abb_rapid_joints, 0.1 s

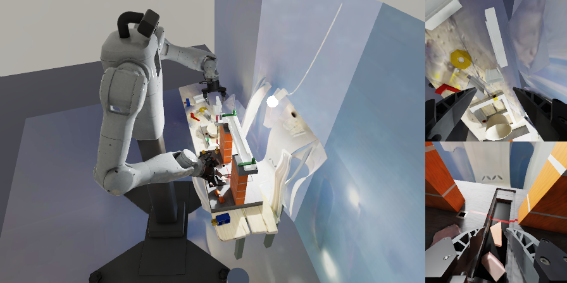R joints -107 -60 51 -99 27 18 -21, 308 -82 45, 66 26 -70, 37 -93 0, 44. L joints 107 -31 -91 -81 -152 16 62, 281 471 95, 12 -13 -98, 99 -9 13, 74. Camera 272 -894 1058, -1 73 -69, 100 1 0
T_ROB_R: MoveAbsJ [-106.9,-60.4,50.8,-99.2,26.7,17.8,-20.8], vmax, fine, tool0;
T_ROB_R: g_MoveTo 43.9;
T_ROB_L: MoveAbsJ [107.0,-31.0,-91.2,-80.8,-151.8,16.3,62.2], vmax, fine, tool0;
T_ROB_L: g_MoveTo 73.9;

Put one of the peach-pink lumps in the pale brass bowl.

T_ROB_R: MoveAbsJ [-106.4,-60.7,50.7,-98.6,26.6,17.7,-20.7], vmax, fine, tool0;
T_ROB_R: g_MoveTo 38.3;
T_ROB_L: MoveAbsJ [122.7,-29.8,-94.5,-97.1,-138.0,4.4,54.1], vmax, fine, tool0;
T_ROB_L: g_MoveTo 74.6;
